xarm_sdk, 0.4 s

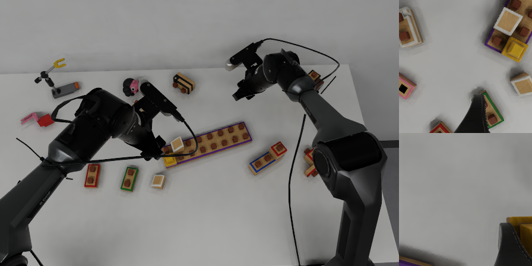R 504 -166 82, 35 16 -92, 57 -82 7, 31. L 310 99 203, 24 -12 -96, -74 -66 -10, 65. Camera 5 1 853, 43 -3 -90, -6 -100 1
right.set_servo_cartesian([503.5, -166.1, 82.4, 175.5, -22.1, 36.2])
right.set_gripper_position(262)
left.set_servo_cartesian([309.5, 99.3, 202.8, -174.0, -14.6, -50.0])
left.set_gripper_position(552)

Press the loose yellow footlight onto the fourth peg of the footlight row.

right.set_servo_cartesian([476.3, -140.1, 86.9, 176.8, -20.3, 49.7])
right.set_gripper_position(163)
left.set_servo_cartesian([313.4, 164.3, 180.1, -168.9, -8.2, -44.8])
left.set_gripper_position(545)
